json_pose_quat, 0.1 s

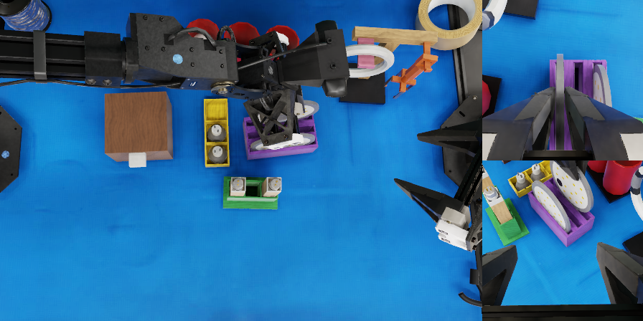R -55 -215 245, 43 70 -57, 85 -52 0, 60. L 52 -92 141, 6 -57 -82, -99 -11 0, 5. Camera -145 21 757, 17 -4 -98, -1 -100 4
{"right": {"position": [-0.055, -0.215, 0.245], "rotation": [0.226, -0.775, -0.433, -0.402], "gripper": 0.060}, "left": {"position": [0.052, -0.092, 0.141], "rotation": [0.201, 0.711, -0.636, 0.222], "gripper": 0.005}}

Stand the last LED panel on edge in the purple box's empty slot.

{"right": {"gripper": 0.061}, "left": {"position": [0.052, -0.087, 0.126], "rotation": [0.197, 0.713, -0.638, 0.215], "gripper": 0.000}}
